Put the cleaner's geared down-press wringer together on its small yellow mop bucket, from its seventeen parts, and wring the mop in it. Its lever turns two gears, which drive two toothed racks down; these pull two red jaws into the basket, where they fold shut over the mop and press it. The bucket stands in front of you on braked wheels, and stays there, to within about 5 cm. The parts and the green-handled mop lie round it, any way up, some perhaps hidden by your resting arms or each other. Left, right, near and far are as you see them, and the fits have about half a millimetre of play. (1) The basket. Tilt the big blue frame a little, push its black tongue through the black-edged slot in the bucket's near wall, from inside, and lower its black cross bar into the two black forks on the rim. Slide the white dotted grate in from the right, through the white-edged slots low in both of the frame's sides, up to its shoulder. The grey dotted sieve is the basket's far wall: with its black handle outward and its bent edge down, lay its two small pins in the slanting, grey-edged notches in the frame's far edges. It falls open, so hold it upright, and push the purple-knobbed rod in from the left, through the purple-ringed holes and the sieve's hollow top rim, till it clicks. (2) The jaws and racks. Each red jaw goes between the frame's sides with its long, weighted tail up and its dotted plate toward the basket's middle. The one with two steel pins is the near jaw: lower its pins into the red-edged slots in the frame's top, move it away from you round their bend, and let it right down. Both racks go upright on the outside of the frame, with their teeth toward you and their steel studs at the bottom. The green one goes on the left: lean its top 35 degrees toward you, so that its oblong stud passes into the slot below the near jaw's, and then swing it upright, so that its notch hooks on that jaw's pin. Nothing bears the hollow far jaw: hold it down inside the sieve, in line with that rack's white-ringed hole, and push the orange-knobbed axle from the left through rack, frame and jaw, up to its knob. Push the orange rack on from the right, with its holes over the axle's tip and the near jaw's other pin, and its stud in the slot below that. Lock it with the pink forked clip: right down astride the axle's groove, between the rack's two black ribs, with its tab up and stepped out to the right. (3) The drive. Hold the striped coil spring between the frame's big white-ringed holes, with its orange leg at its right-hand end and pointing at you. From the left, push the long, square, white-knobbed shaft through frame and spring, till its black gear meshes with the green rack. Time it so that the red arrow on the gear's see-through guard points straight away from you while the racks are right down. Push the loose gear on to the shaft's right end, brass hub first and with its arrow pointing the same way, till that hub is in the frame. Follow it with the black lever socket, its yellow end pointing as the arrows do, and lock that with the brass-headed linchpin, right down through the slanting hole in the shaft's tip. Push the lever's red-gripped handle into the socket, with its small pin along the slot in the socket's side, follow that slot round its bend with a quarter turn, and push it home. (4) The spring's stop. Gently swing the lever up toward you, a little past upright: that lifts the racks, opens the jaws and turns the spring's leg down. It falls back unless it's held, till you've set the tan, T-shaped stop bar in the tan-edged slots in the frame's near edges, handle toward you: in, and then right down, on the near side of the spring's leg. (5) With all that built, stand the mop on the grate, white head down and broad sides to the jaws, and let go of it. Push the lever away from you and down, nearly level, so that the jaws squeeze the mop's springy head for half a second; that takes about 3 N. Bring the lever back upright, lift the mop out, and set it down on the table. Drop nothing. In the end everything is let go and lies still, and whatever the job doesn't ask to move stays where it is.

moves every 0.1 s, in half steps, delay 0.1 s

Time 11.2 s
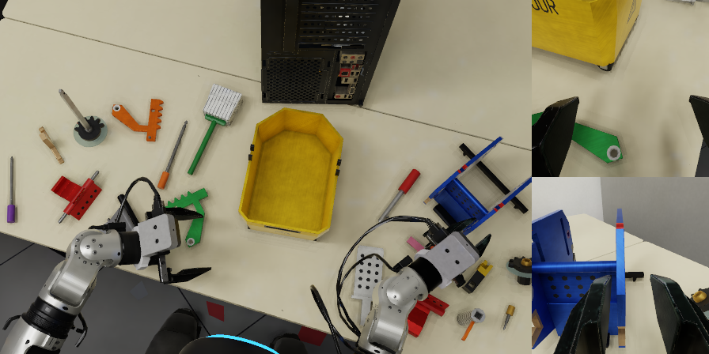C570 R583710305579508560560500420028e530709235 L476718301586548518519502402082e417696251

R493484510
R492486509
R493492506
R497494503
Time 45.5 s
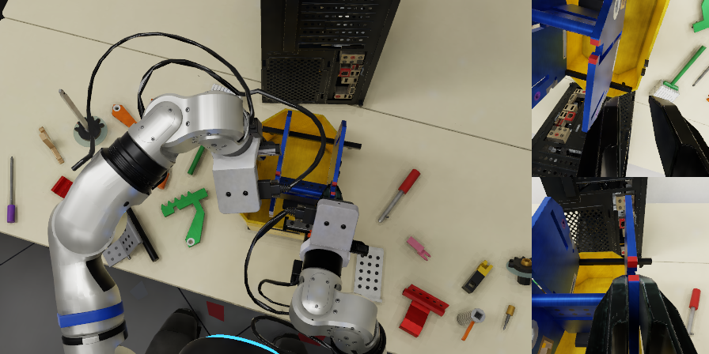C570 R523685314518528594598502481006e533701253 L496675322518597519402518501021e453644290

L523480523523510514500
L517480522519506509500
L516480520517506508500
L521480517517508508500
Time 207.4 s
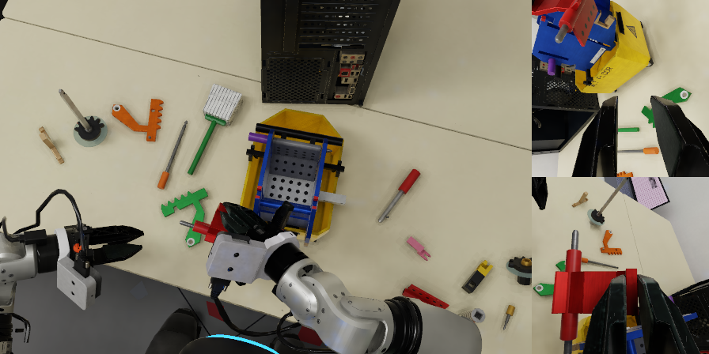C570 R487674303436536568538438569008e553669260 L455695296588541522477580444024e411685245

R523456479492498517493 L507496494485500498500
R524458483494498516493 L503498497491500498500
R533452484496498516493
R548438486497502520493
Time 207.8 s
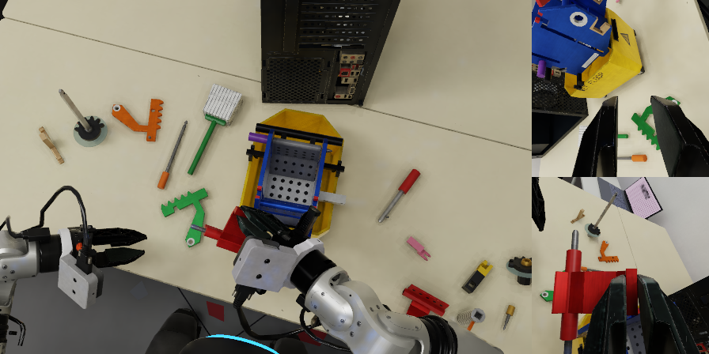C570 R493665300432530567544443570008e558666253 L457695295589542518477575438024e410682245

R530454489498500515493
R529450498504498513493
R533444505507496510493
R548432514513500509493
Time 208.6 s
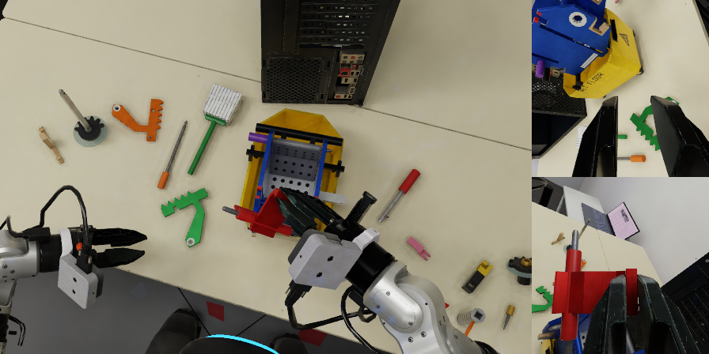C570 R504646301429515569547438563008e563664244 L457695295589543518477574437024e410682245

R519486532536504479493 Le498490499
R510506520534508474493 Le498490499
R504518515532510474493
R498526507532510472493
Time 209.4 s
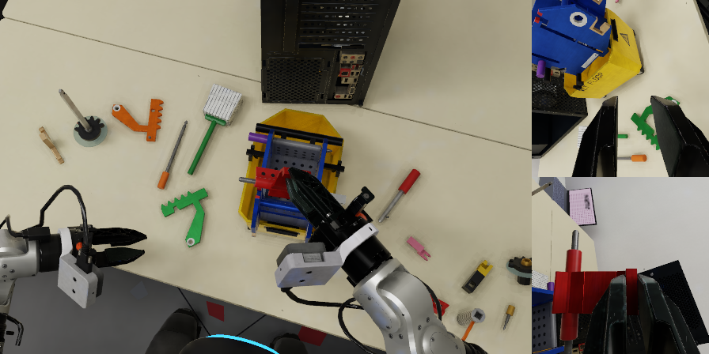C570 R506647306438503579527407524008e563667242 L456694295589543518477575438024e409681245

R493544498531516468493
R494548500529518469493
R496548499527516471493
R498534501518512482493
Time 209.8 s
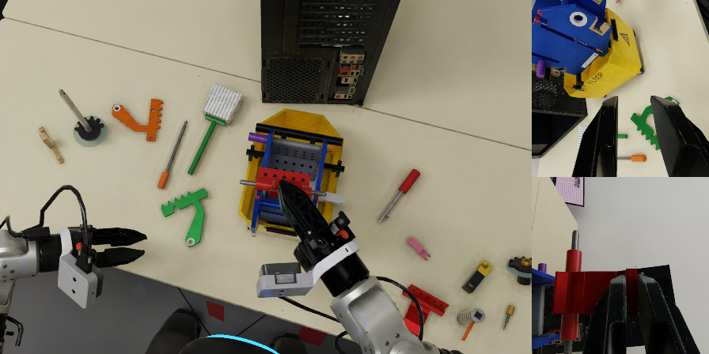C570 R504654305445497583510401503008e564667241 L456694295589543518477574437024e409681245

R501526502511508488493
R502522501508508491493
R502526501504506493493
R502526501
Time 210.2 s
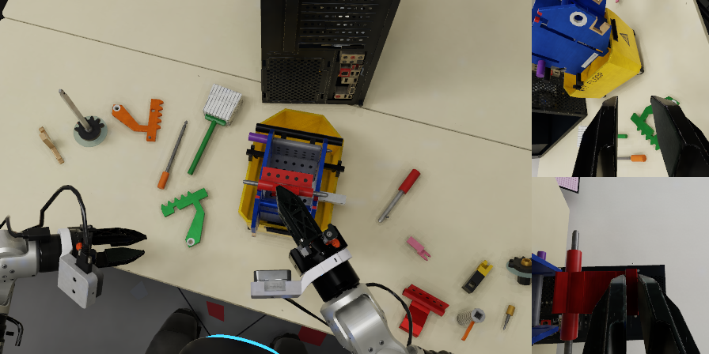C570 R503657305449494586501400494008e563668242 L456695295589543518477574437024e409681245

R499524498
R498524499499500498493
R498524499
R499524498
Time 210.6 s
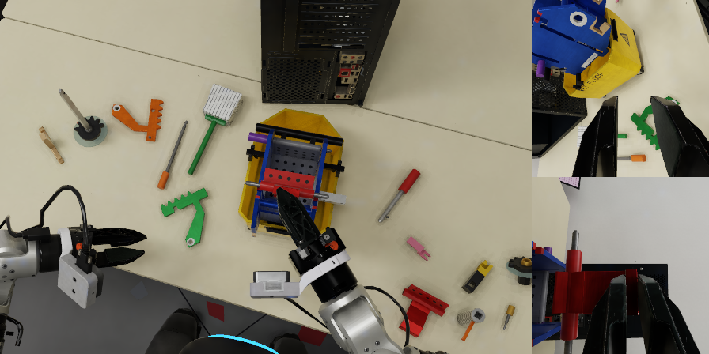C570 R503660305449494586499400493008e563669242 L456695295589543518477574437024e409681245

R502520499
R502514499e498518501
R502510501e498516501
R502504501
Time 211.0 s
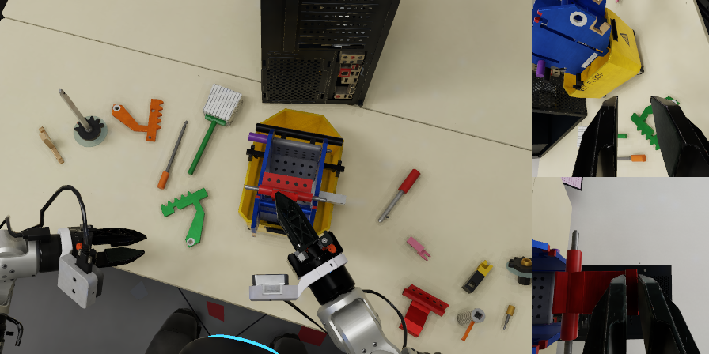C570 R503663304449495586499400493008e563671241 L456695295589543518477574437024e409681245

R505500503
R503504503
R502504501
R502504501
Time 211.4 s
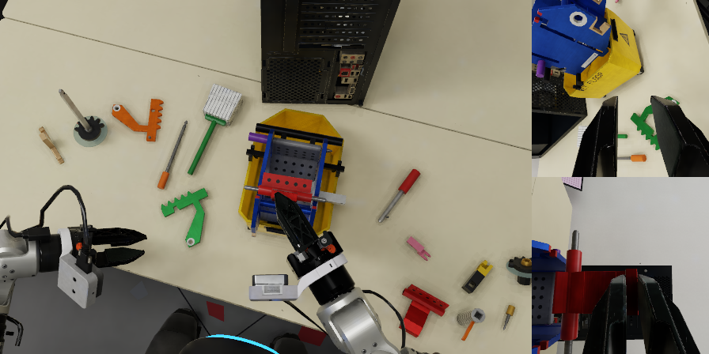C570 R503663304449494586499400493008e563672241 L456695295589543518477574437024e409681245

R502504501
hold
hold
hold
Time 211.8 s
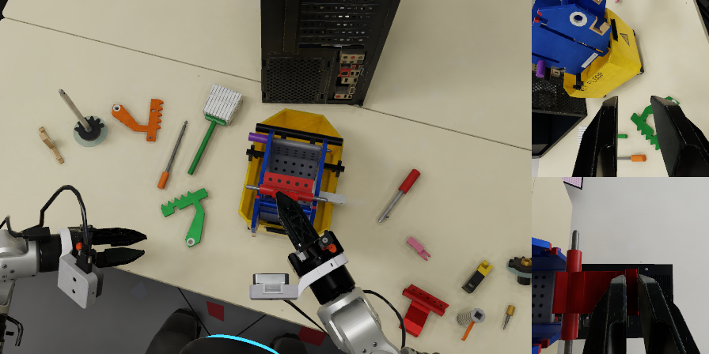C570 R503663305449494586499400493008e563672241 L456695295589543518477574437024e409681245

hold
R500508500
R502516499
R502514499
R500508500
hold
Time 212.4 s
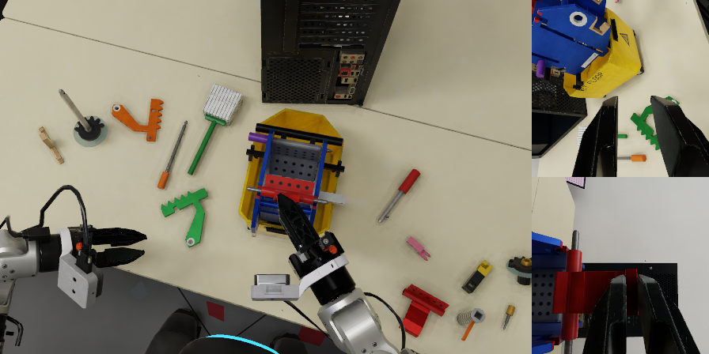C570 R504666305450495586500400494008e563673240 L456694295589543518477574437024e409681245

R500504500
R498506501
R498508499
R498508499
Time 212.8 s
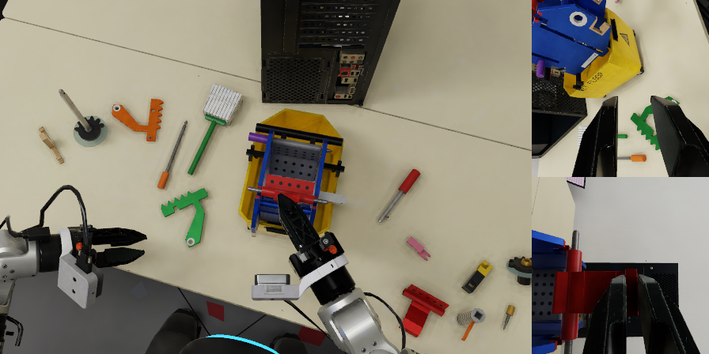C570 R504666305450495586499400494008e563673240 L456694295589543518477574437024e409681245

R498508499e496520499
R498508499e495522497
R500506500
R498500499
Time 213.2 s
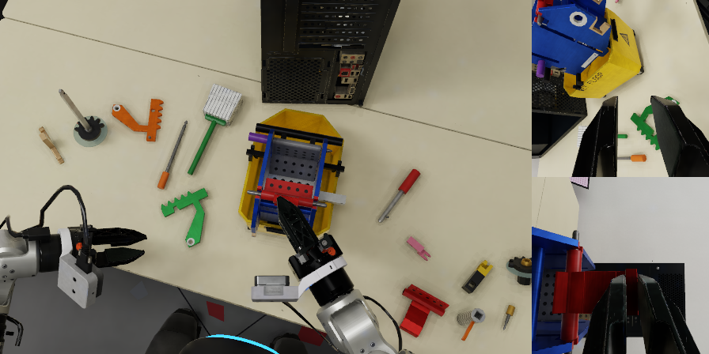C570 R504669305450496586499400495008e563676239 L456694295589543518477574437024e409681245

hold
hold
hold
hold
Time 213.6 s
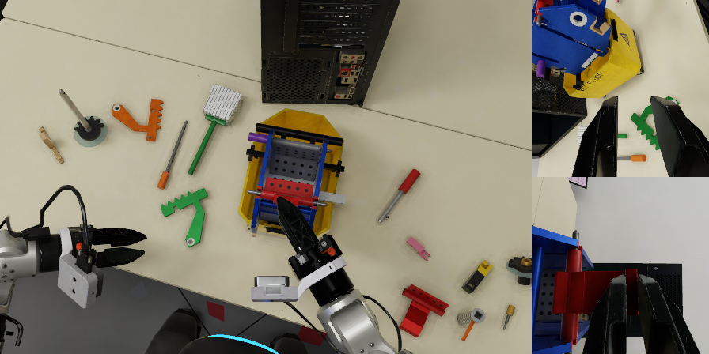C570 R504669305450495586499400494008e562676239 L456694295589543518477574437024e409681245

hold
hold
R500502500
R500506500
R500510500
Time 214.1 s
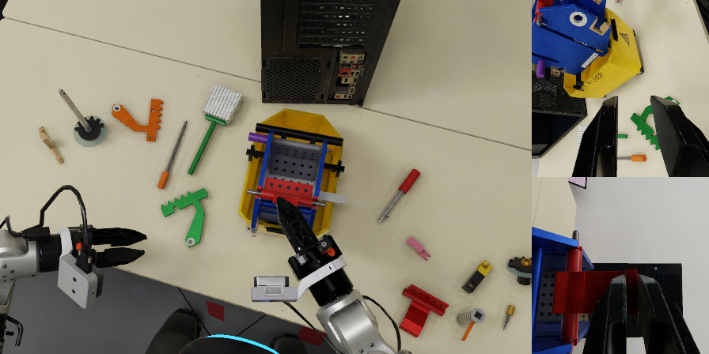C570 R504669305450495586499400494008e562677239 L456694295589543518477574437024e409681245

R500512500
R500510500
R501508502
R501508502
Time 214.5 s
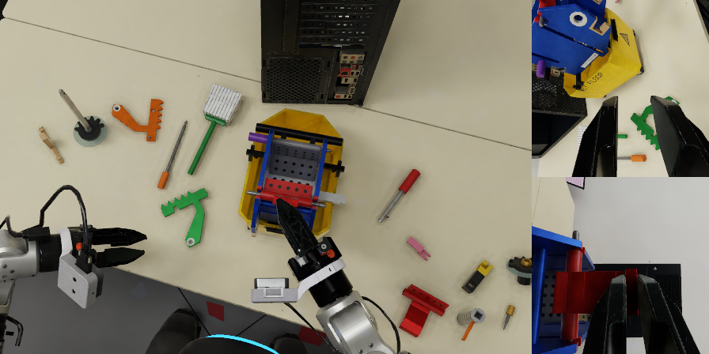C570 R503670304449493586500400492008e562677239 L456694295589543518477574437024e409681245

R501508502
R502508506
R502508508499502498493
R503506512e494516502
R501500510e494516502
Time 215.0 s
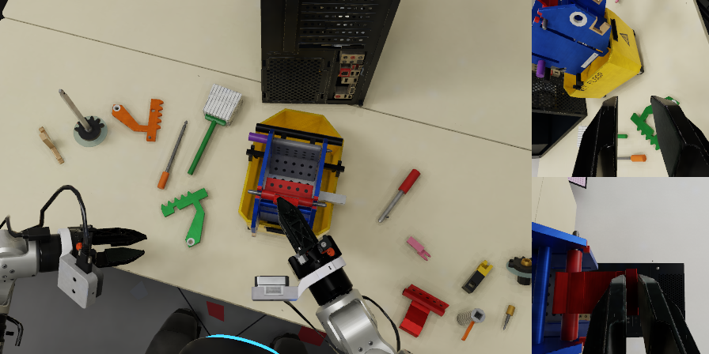C570 R504671305450494586499400492008e562678239 L456694295589543518477574437024e409681245

R503500510504500499493
R503500510
R502500506
hold
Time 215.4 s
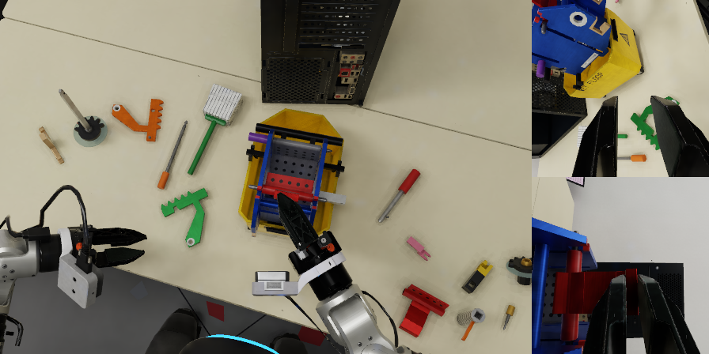C570 R504671307450493586499400491008e561680239 L456694295589543518477574437024e409681245

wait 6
R500498500504500499493
R499500498506500500493
R499504498508500500493
R501508498508500498493
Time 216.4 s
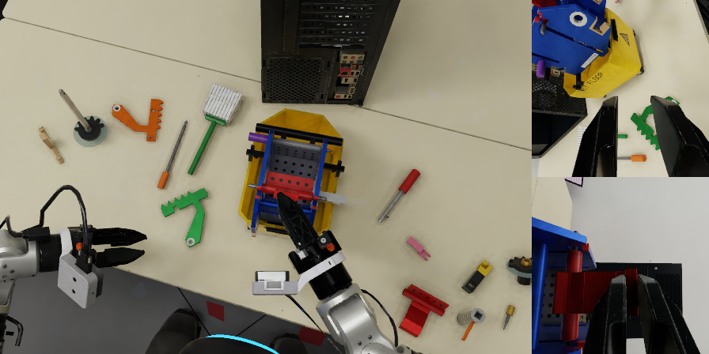C570 R504671307450491586499401489008e561680239 L456694295589543518477574437024e409681245

R499510498506500498493
R499512498506500498493
R499514498506500498493
R499516498
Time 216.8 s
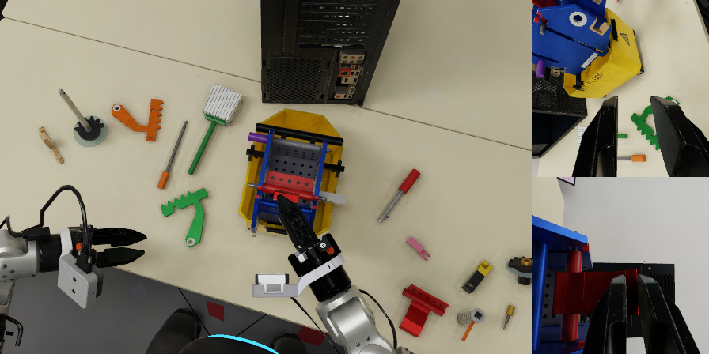C570 R504671306449486585499401483008e561681238 L456694295589543518477574437024e409681245

R499518498503500497493
R499518498503500497493e495520489
R499520498e493520490
R499508498
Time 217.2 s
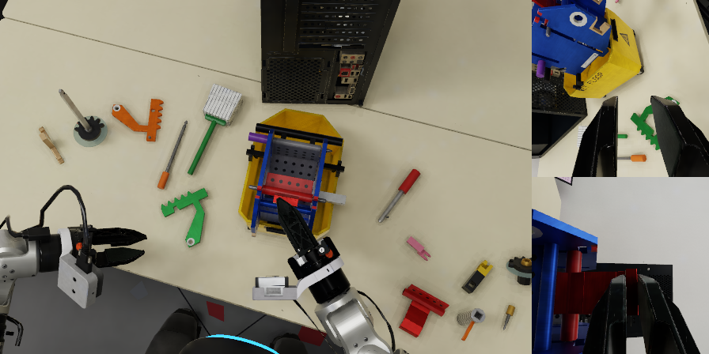C570 R504674306449485585498402481008e561683237 L456694295589543518477574437024e409681245

hold
hold
hold
hold
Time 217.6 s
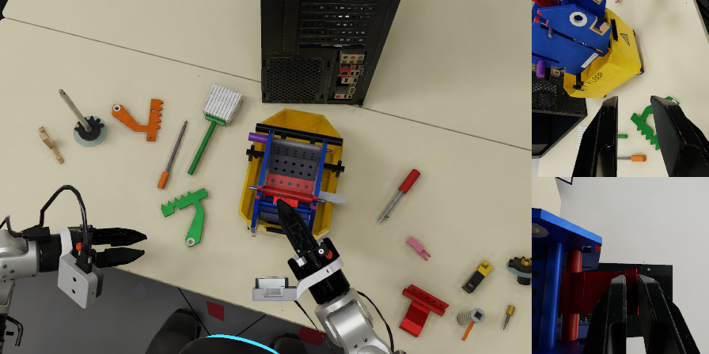C570 R504674306449484585497402480008e560684237 L456694295589543518477574437024e409681245

hold
R499508498504500499493
R499512498
R501516502494500502493
R500520508482500503493
R501518510474500505493
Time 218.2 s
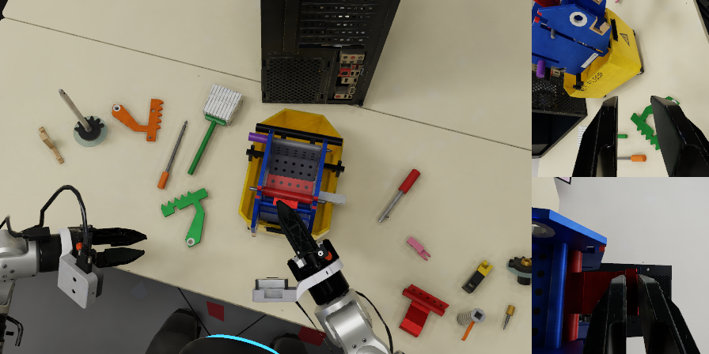C570 R504676306449484585497402480008e560685236 L456694295589543518477574437024e409681245

R503510510474500505493
R503508510475502507493
R503510510474500505493
R503510512476500505493
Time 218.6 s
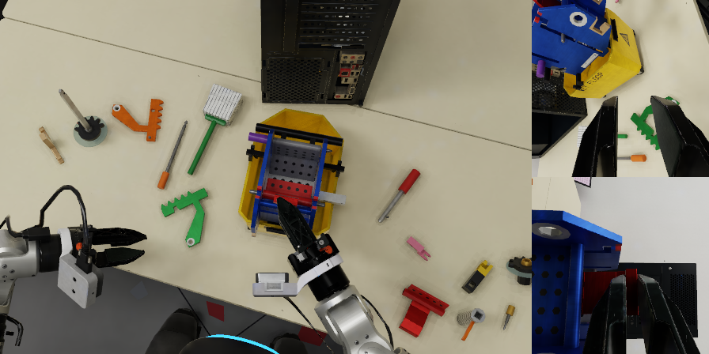C570 R504678308450496586499400494008e560684237 L456694295589543518477574437024e409681245

R503512512476500505493e497504505
R502516508485500504493e496510501
R504514505492502502493
R503518503
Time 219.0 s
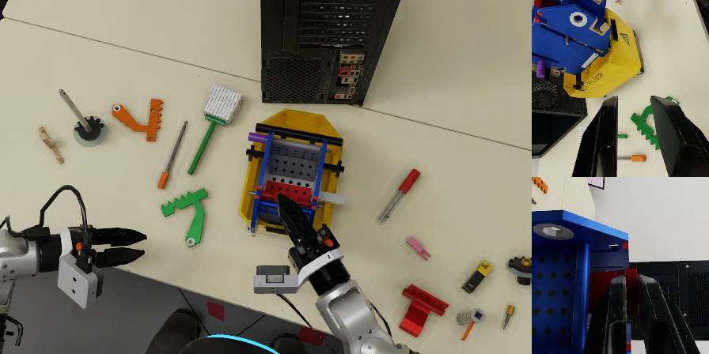C570 R504680309449503586502400505008e560685238 L456694295589543518477574437024e409681245

R502518501
R502516501
R502510501
R502506501
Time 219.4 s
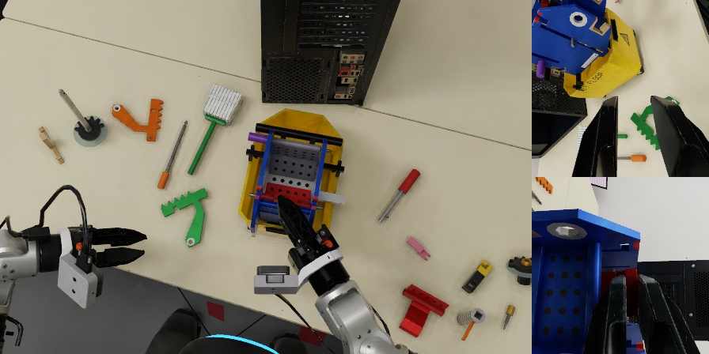C570 R504682309449504586502400506008e559685238 L456694295589543518477574437024e409681245

R502504501
hold
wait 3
R501502502498500501514 L506520513498504513509
L511538526495510526509
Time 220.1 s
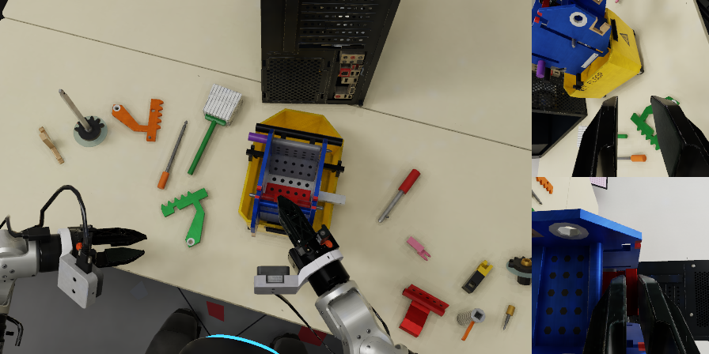C570 R504682309450504586502400506009e559685238 L457695295589543517476574438026e409680246

R500500500500500500505 L514556535492510538505
R500502500 L514564535489510541500
L514562535487508543500
R500498500 L514560535487506543500
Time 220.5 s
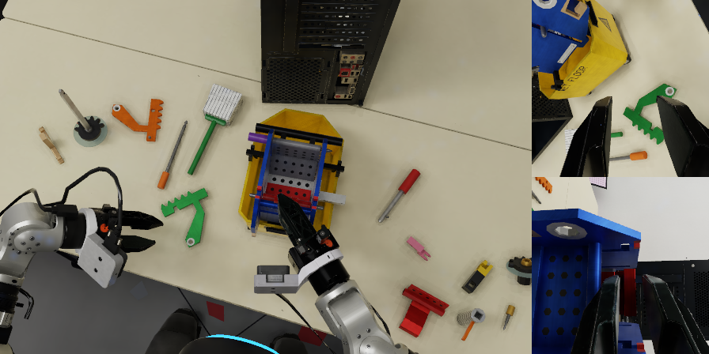C570 R504682309450504586502400506016e560685237 L460701301579560510457567439033e410679256

R514496475 L512556534488504545500
R528494453 L510550537488504545500
R537466456500502492500 L507544533490506544500
R542440478499506482500 L507538531491506542500
